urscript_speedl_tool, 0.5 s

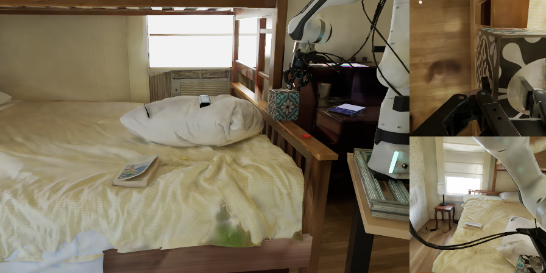R 418 278 1550, -16 99 -4, -98 -16 -10, 36. Camera 590, 0 31 95, 100 -1 0

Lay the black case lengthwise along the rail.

speedl(in_tool([0.014, 0.028, -0.121, 0.00, -0.01, 0.00]), a=5)
rq_move(138)
